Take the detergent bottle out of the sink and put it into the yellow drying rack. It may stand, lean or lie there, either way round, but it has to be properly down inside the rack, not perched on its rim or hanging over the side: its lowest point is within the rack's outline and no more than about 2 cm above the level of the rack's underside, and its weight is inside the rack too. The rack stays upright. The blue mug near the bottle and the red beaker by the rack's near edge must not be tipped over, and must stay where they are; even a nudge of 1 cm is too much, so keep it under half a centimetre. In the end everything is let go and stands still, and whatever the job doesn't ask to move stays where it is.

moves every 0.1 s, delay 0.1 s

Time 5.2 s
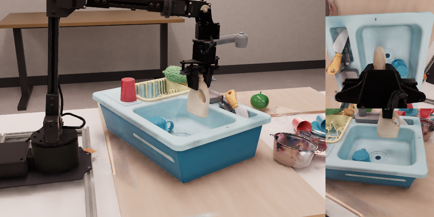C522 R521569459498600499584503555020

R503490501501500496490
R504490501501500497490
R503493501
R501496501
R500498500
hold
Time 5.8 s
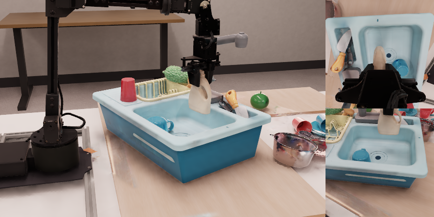C522 R522567459500600499584500555020

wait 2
R493497508500495499490
R485496516500490500490
R472494529500483500490
R463495537500477501490
R462496542499475501490
R463496544499475501490
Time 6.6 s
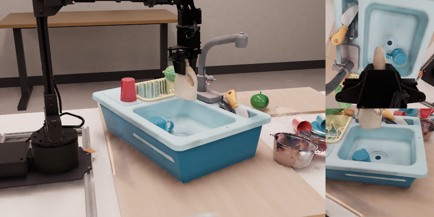C522 R512562472503600501569497572020

R466499546499474502490
R469501546499474501490
R471508546499475501490
R473516545499475501490
R484529531499480500490
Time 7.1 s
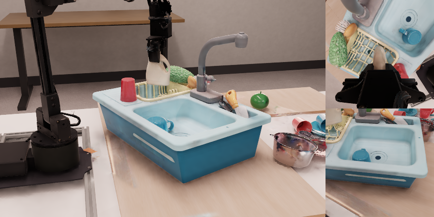C522 R495562494502600502534498594020

R492541516499486501490
R496542503497493502490
R498539498497497502490
R497530498498498502490
R497525497497499502490
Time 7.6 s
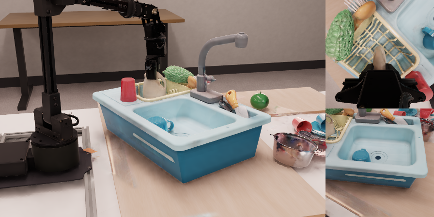C522 R494576501503600504519496598020

R498519498498499502490
R498516498
R498511499
R498508498
R498507498
